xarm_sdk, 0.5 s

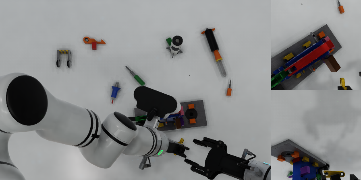R 209 -88 87, 37 71 -60, -87 49 3, 46. L 228 -49 70, -1 -43 -90, -48 -79 38, 6. Camera 168 60 929, 24 -1 -97, -6 -100 0
right.set_servo_cartesian([209.3, -88.0, 87.2, 176.8, 53.3, -121.9])
right.set_gripper_position(629)
left.set_servo_cartesian([228.0, -49.4, 69.9, 157.2, -11.5, -26.2])
left.set_gripper_position(76)

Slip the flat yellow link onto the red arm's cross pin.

right.set_servo_cartesian([257.5, -124.5, 149.0, 209.6, 34.2, -61.1])
right.set_gripper_position(399)
left.set_servo_cartesian([227.2, 13.6, 87.4, 157.2, -11.5, -26.2])
left.set_gripper_position(0)
